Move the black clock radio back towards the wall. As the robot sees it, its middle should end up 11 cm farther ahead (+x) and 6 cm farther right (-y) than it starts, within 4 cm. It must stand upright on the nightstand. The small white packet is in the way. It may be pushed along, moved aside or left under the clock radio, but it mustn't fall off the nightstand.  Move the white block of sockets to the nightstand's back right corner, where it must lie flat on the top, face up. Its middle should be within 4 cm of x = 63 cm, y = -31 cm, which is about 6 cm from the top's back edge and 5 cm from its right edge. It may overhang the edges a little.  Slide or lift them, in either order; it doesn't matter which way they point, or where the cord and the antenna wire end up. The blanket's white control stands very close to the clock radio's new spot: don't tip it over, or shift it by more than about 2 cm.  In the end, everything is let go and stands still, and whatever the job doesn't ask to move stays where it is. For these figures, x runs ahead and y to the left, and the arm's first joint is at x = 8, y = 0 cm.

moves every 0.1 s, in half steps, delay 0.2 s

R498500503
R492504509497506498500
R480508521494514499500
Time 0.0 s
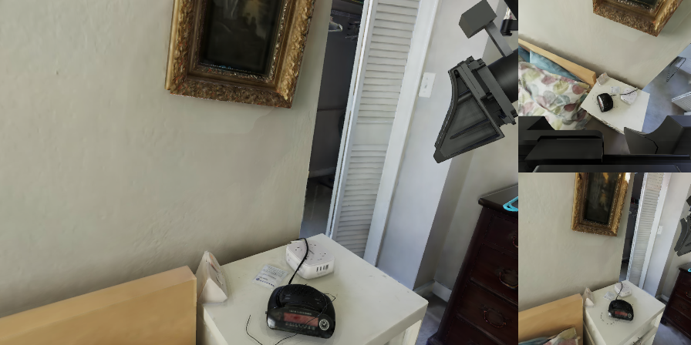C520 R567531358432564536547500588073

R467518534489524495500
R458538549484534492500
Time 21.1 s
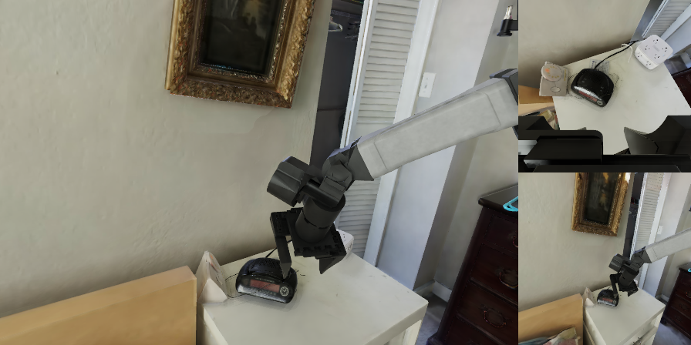C520 R528601379489585552597498524074

R503506499
R503506499
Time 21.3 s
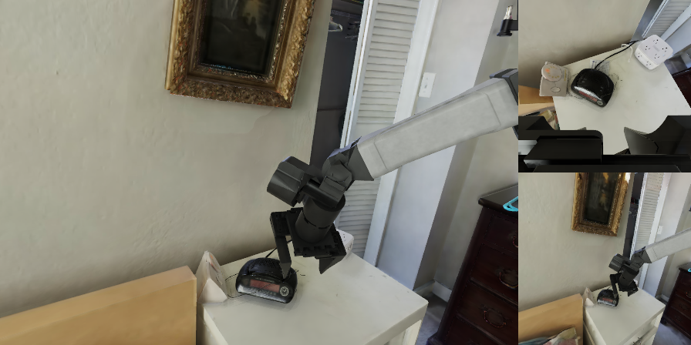C520 R528601379488585552597499524074

R502504501
R500504500
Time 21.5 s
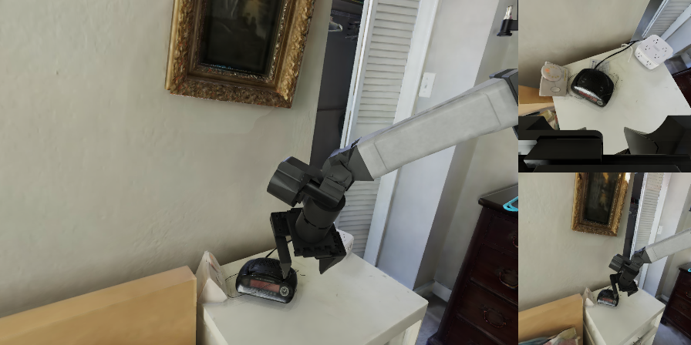C520 R528602379489585552597498524074

R501504498
hold
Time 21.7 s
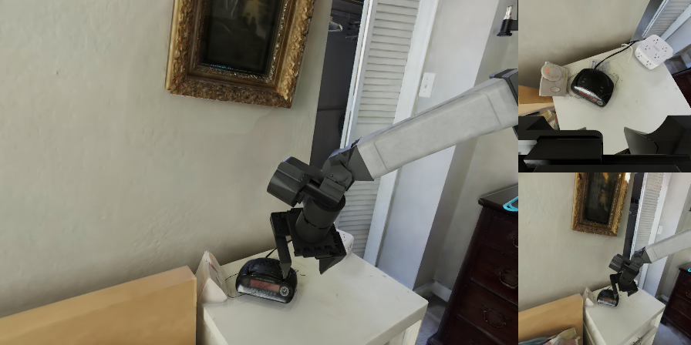C520 R528602379489585552597498524074

R500504500
hold
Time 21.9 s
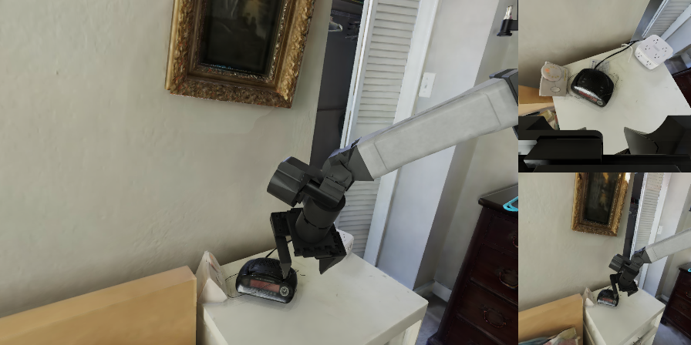C520 R528602379489585552597498524074

done
